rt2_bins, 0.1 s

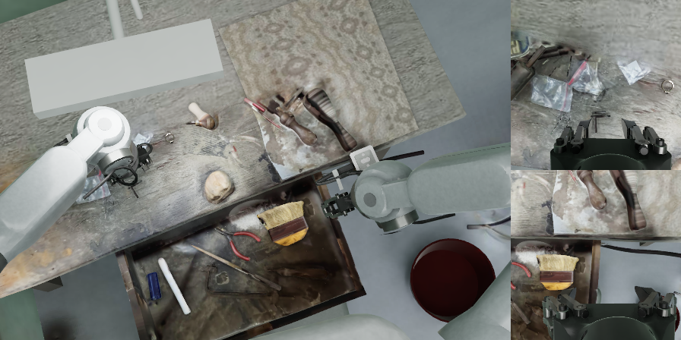R 334 -256 78, 18 3 -98, 17 -99 0, 89. L 494 155 54, 5 2 -100, 31 -95 0, 46. Camera 118 -10 1330, 25 -6 -97, -24 -97 0

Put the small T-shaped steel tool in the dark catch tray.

0 128 128 128 128 128 128 0 127 129 126 128 128 128 122
